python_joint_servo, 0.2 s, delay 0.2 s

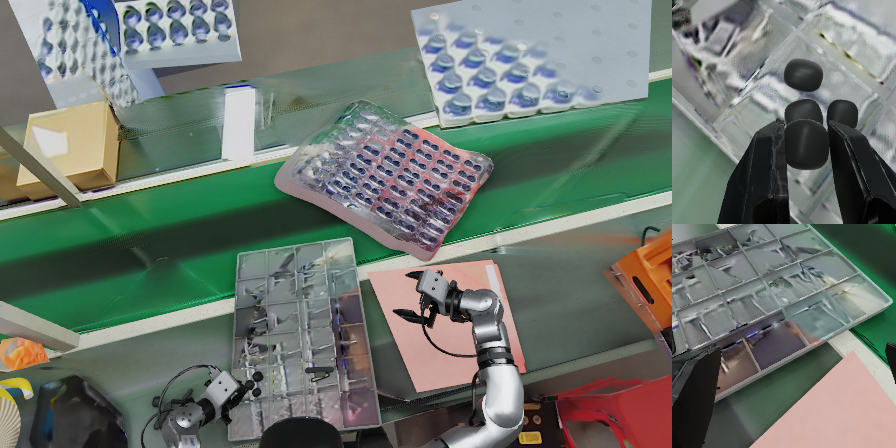R joints -57 -76 49 28 62 5 66, 346 -196 212, 37 78 -50, 90 -44 -1, 80. L joints 16 41 15 -32 -3 38 -57, 199 182 57, 45 -53 -72, -76 -65 1, 20. Camera 63 -43 1138, 45 -2 -90, -7 -100 -1
right.servo_j([-0.996, -1.322, 0.857, 0.486, 1.084, 0.090, 1.158])
right.gripper.move(0.080)
left.servo_j([0.281, 0.718, 0.265, -0.567, -0.056, 0.669, -0.992])
left.gripper.move(0.020)

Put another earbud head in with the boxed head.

left.servo_j([0.275, 0.719, 0.267, -0.560, -0.051, 0.668, -0.993])
left.gripper.move(0.000)
